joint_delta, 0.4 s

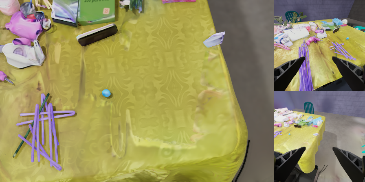R joints -132 -62 167 -129 18 50 78, 253 -413 270, 75 30 -60, 37 -93 0, 82. L joints 130 -75 -151 -122 -9 30 -71, 253 412 144, 76 -30 -58, -37 -93 0, 82. Camera 104 12 792, 36 -4 -93, -12 -99 0

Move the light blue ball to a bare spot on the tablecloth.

L469528549503511512496500
